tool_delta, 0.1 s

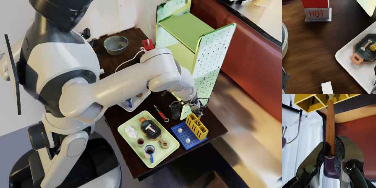R 301 906 640, 51 86 -4, 2 3 100, 13. L -255 860 1094, 94 27 20, 20 3 -98, 121. Camera 1077, 0 76 65, 100 0 0

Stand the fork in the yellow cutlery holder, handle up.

R500500500499500500527
